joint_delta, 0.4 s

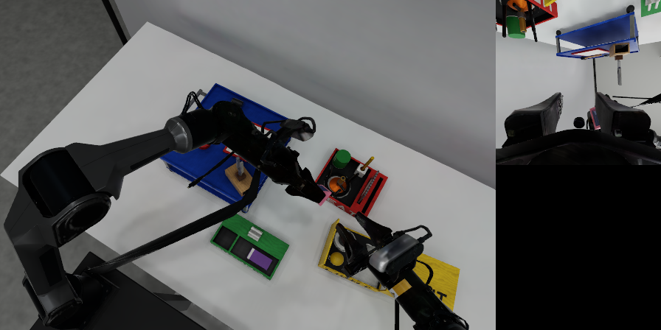R joints -4 118 -49 -69 -65 32, 399 -106 198, 47 85 -23, -86 50 8, 43. L joints -19 119 -89 -66 59 40, 400 -6 257, 7 -85 -51, 44 49 -75, 40. Camera 167 1 835, 34 20 -92, 52 -86 0

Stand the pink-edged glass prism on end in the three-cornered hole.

R500500500500500500499 L477593455425497459460
